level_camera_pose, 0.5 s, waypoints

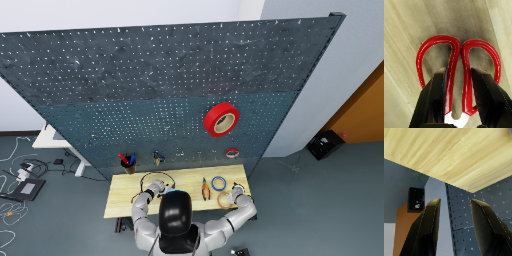R 291 1092 396, 32 81 48, -72 -12 68, 30. L -190 1167 378, 18 98 -2, -31 4 -95, 25. Camera 1198, -1 77 63, 100 1 0
R573773349532581548428488568030 L453792345518598498469504405025

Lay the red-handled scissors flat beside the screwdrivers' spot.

L456790344512599501433509427000
